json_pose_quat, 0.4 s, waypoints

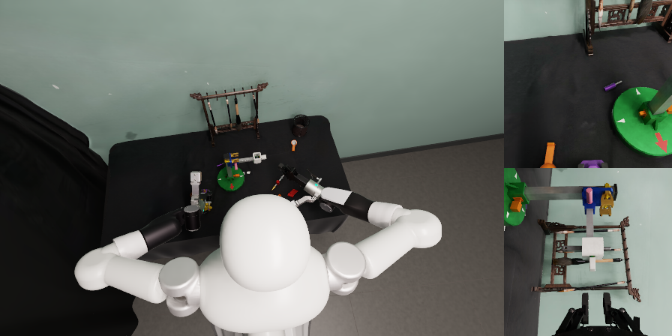R 463 -140 195, 68 73 2, 0 -3 100, 18. L 427 226 80, 69 -8 -72, -11 -99 0, 22. Camera -40 21 1267, 43 -2 -90, -10 -99 -2
{"right": {"position": [0.463, -0.140, 0.195], "rotation": [0.254, 0.264, 0.648, 0.668], "gripper": 0.018}, "left": {"position": [0.427, 0.226, 0.080], "rotation": [0.023, 0.925, -0.050, 0.376], "gripper": 0.022}}

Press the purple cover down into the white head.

{"left": {"position": [0.416, 0.150, 0.173], "rotation": [0.098, 0.893, -0.242, 0.366], "gripper": 0.000}}
